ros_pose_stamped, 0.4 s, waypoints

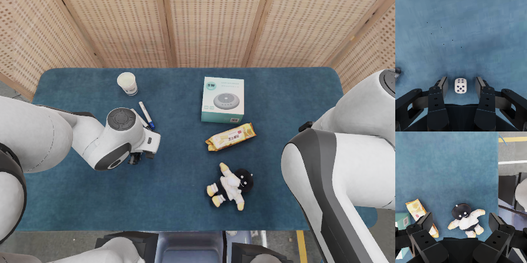R 322 -255 299, -3 -2 -100, -100 -2 3, 85. L 379 247 22, 1 11 -99, -100 9 0, 43. Camera 159 -9 851, 37 4 -93, 10 -99 0
right_pose: {position: {x: 0.3222, y: -0.2550, z: 0.2995}, orientation: {x: 0.712, y: -0.701, z: -0.004, w: 0.018}}
right_gripper: {position: 0.0849}
left_pose: {position: {x: 0.3787, y: 0.2468, z: 0.0221}, orientation: {x: -0.675, y: 0.735, z: 0.038, w: 0.044}}
left_gripper: {position: 0.0427}

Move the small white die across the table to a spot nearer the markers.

left_pose: {position: {x: 0.3777, y: 0.2464, z: 0.0623}, orientation: {x: -0.675, y: 0.735, z: 0.038, w: 0.044}}
left_gripper: {position: 0.0507}
